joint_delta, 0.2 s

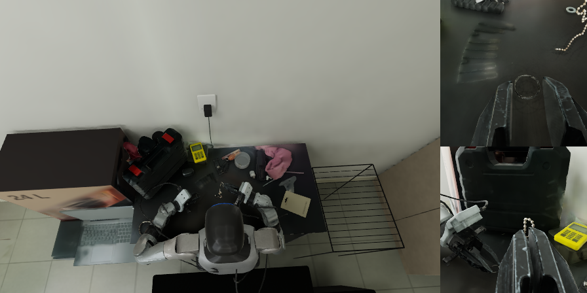R joints -5 -15 -1 -51 28 43 40, 233 -9 198, 47 88 3, 88 -47 -2, 1. L joints 5 69 -19 -14 -44 -3 -33, 242 130 44, 49 -76 -42, -84 -54 1, 20. Camera -84 9 1178, 46 -1 -89, -5 -100 -2

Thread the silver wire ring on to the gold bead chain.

R486510476488525505498499 L479482473460518538540498
